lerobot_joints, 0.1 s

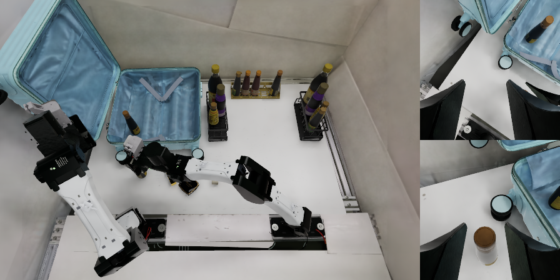R joints 70 136 109 15 0 0, 230 339 152, 32 92 -21, 94 -33 0, 51. L joints 34 57 89 -67 1 0, 197 435 346, 69 44 -57, 54 -84 0, 55. Camera -151 26 953, 50 0 -87, -1 -100 -1
{"right_j1.pos": 70.2, "right_j2.pos": 135.9, "right_j3.pos": 108.6, "right_j4.pos": 15.3, "right_j5.pos": -0.3, "right_j6.pos": 0.0, "right_grip.pos": 54, "left_j1.pos": 33.8, "left_j2.pos": 57.2, "left_j3.pos": 88.8, "left_j4.pos": -66.6, "left_j5.pos": 1.4, "left_j6.pos": 0.5, "left_grip.pos": 57}

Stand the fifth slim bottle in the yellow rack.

{"right_j1.pos": 70.0, "right_j2.pos": 136.0, "right_j3.pos": 108.4, "right_j4.pos": 14.1, "right_j5.pos": -0.5, "right_j6.pos": 0.0, "right_grip.pos": 50, "left_j1.pos": 33.7, "left_j2.pos": 57.2, "left_j3.pos": 88.8, "left_j4.pos": -66.6, "left_j5.pos": 1.4, "left_j6.pos": 0.5, "left_grip.pos": 57}
